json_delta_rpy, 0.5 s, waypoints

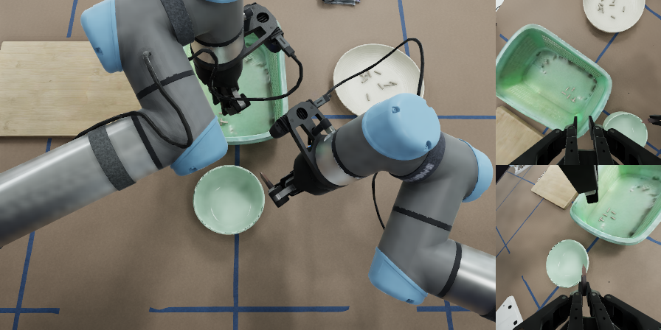R 397 -81 100, 1 41 -91, 63 -71 -31, 11. L 554 17 138, -1 -1 -100, -81 -59 1, 25. Camera 189 -18 796, 35 -1 -94, -1 -100 1

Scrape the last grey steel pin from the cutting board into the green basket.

{"right": {"position": {"x": -6.4, "y": -47.8, "z": -64.1}, "rotation": {"roll": -24.2, "pitch": 0.8, "yaw": -39.8}, "grip": 0.00}, "left": {"position": {"x": -1.3, "y": 0.1, "z": 1.0}, "rotation": {"roll": 0.5, "pitch": 0.0, "yaw": 1.5}}}
